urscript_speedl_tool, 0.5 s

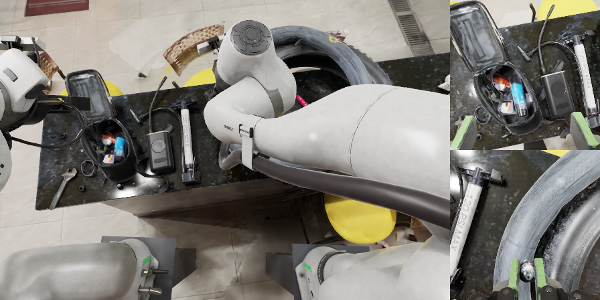R -11 686 406, -15 96 24, 88 1 48, 18. L -355 528 292, 3 89 46, 100 -2 -1, 91. Camera 907, -1 94 33, 100 1 0

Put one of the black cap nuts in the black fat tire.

speedl(in_tool([-0.076, 0.252, 0.058, -0.05, -0.18, 0.24]), a=5) # right
rq_move(255) # right
speedl(in_tool([0.000, 0.000, 0.000, 0.00, 0.00, 0.00]), a=5) # left
rq_move(0) # left
